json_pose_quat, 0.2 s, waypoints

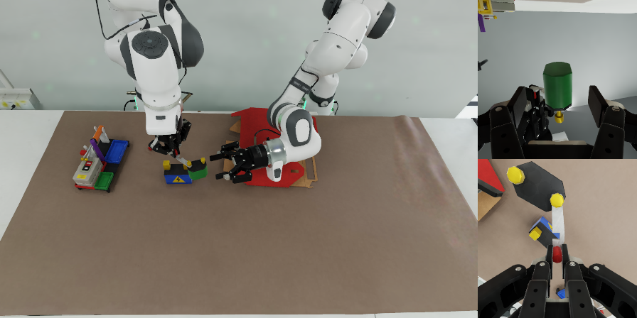R 548 -201 241, -1 0 -100, 74 -68 -1, 13. L 565 -86 189, 29 -96 0, 96 29 0, 67. Camera 1059 -56 891, -60 5 -80, 3 100 4
{"right": {"position": [0.548, -0.201, 0.241], "rotation": [0.001, -0.915, -0.402, 0.004], "gripper": 0.013}, "left": {"position": [0.565, -0.086, 0.189], "rotation": [0.568, 0.423, 0.567, -0.420], "gripper": 0.067}}

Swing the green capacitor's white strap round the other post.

{"right": {"rotation": [0.002, -0.914, -0.405, 0.004], "gripper": 0.000}, "left": {"position": [0.567, -0.088, 0.189], "rotation": [0.568, 0.423, 0.567, -0.421], "gripper": 0.068}}
